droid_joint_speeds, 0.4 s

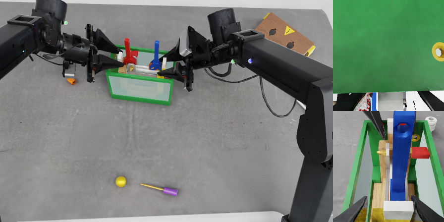R joints 18 116 88 -25 -51 -49, 427 -36 129, 12 85 -51, 99 -14 -1, 38. L joints -9 122 97 -36 56 -121, 454 77 131, 11 -86 -50, 99 11 2, 38. Camera 1 4 704, 46 -7 -89, -4 -100 5

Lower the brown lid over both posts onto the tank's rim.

[-0.07, -0.06, -0.02, -0.11, -0.04, -0.08, 0.66, 0.10, -0.03, 0.04, -0.23, 0.05, 0.18, 0.66]
